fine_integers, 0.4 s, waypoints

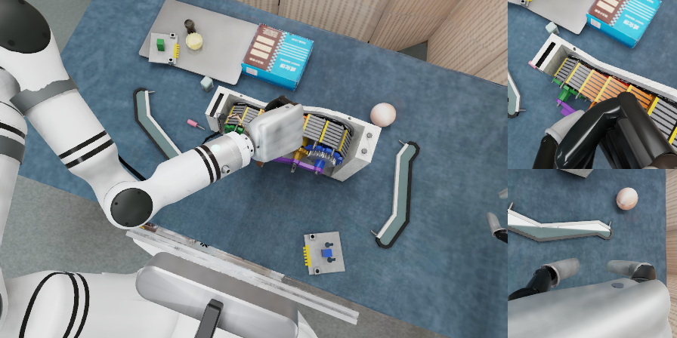R 349 -408 218, 43 40 -81, 88 -1 47, 31, tips 3 97 123, -7 125 146, -14 81 85, -30 80 74, -46 82 66. L 361 37 214, 37 22 -90, 49 -87 -1, 16, tips 7 99 117, 27 114 142, 22 86 74, 40 82 70, 57 84 62. Camera 138 -5 751, 24 8 -97, 33 -94 1
34881,-40773,21805,19800,21669,9512,3073,278,9687,12348,-749,12511,14603,-1355,8078,8541,-2984,8045,7416,-4640,8186,6634,36125,3685,21436,-28522,-7404,-6444,1579,705,9885,11748,2728,11418,14204,2161,8602,7361,4036,8174,6971,5679,8389,6162

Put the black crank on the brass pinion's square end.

34895,-40759,21833,19796,21670,9516,3367,282,9734,12274,-750,12478,14595,-1355,8078,8541,-2984,8045,7415,-4646,8180,6651,32146,-358,18104,-27697,-2299,-7132,0,713,9866,11785,2728,11425,14207,2161,8602,7361,4036,8174,6970,5683,8388,6170
